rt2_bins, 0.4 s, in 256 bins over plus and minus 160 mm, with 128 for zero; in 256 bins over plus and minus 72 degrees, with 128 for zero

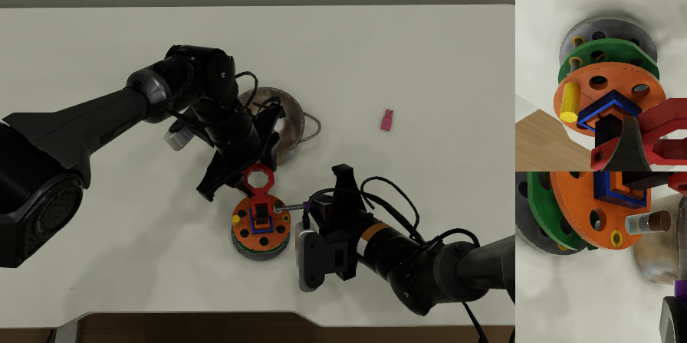R 257 -81 117, 59 47 -66, 70 10 70, 12. L 300 8 121, -23 -31 -92, 80 -60 0, 46. Camera 6 -3 885, 37 1 -93, 3 -100 0

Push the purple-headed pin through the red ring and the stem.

0 127 132 128 128 128 128 244 128 128 128 128 128 128 153
